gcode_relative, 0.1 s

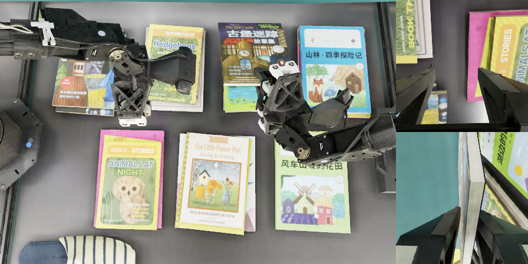R 127 -109 134, 86 31 -40, -43 1 -90, 8. L 70 129 107, -13 -6 -99, -99 -2 14, 39. Camera -169 0 809, 25 2 -97, 2 -100 -2

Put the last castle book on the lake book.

T1 G91 G1 X0.5 Y-1.2 Z-2.8 A0.0 B0.0 C0.0 S0.0
T2 G91 G1 X0.0 Y0.0 Z0.0 A0.0 B0.0 C0.0 S38.3
